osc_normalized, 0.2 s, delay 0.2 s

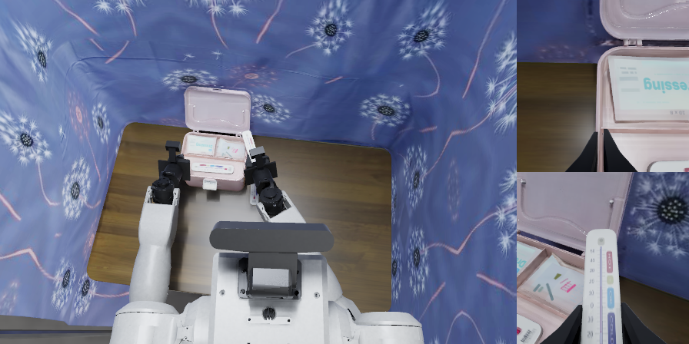R 551 52 188, 86 30 -41, 33 -95 0, 30. L 561 299 134, 80 -6 -60, -7 -100 0, 4. Camera 21 13 1411, 36 2 -93, 4 -100 0

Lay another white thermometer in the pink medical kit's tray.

[0.019, 0.175, -0.005, -0.037, -0.020, 0.267, 0.55, 0.000, 0.000, 0.000, 0.000, 0.000, 0.000, 1.00]
